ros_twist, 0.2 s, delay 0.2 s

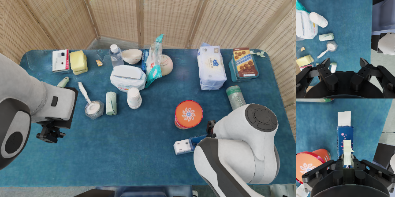R 333 -243 135, -2 0 -100, -96 -26 2, 18. L 337 255 314, 4 1 -100, -100 0 -4, 85. Camera 220 1 830, 37 2 -93, 7 -100 1

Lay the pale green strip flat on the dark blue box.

right_twist: {linear: {x: 0.001, y: 0.000, z: -0.002}, angular: {x: -0.01, y: 0.00, z: 0.00}}
right_gripper: {position: 0.000}
left_twist: {linear: {x: 0.000, y: 0.000, z: 0.000}, angular: {x: 0.00, y: 0.00, z: 0.00}}
left_gripper: {position: 0.085}
